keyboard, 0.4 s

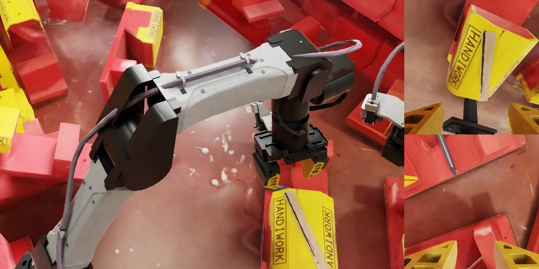R 355 735 484, -22 97 10, 50 2 87, 29. L 148 692 399, 11 96 -26, 96 -3 29, 53. Camera 945, 0 82 58, 100 0 0

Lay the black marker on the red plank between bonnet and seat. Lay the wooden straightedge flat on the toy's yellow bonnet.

L> a8 r2 s6
